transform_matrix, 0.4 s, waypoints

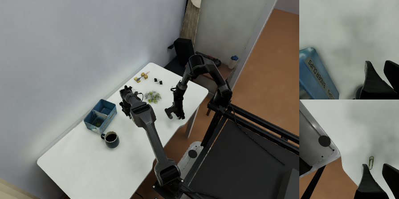R 189 -152 28, -10 -9 -99, 85 -53 -4, 29. L 429 82 99, -2 0 -100, -99 10 2, 25. Camera -98 575 1120, 38 -51 -77, -80 -60 0
right matrix: 0.522 0.847 -0.098 0.189 0.844 -0.530 -0.087 -0.152 -0.126 -0.037 -0.991 0.028; gripper: 0.029
left matrix: -0.099 -0.995 -0.019 0.429 -0.995 0.099 -0.003 0.082 0.005 0.018 -1.000 0.099; gripper: 0.025

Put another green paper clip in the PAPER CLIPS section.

right matrix: 0.848 0.518 -0.117 0.235 0.519 -0.854 -0.016 -0.215 -0.108 -0.047 -0.993 0.041; gripper: 0.042
left matrix: -0.246 -0.969 -0.013 0.363 -0.969 0.246 0.002 0.020 0.001 0.014 -1.000 0.080; gripper: 0.026
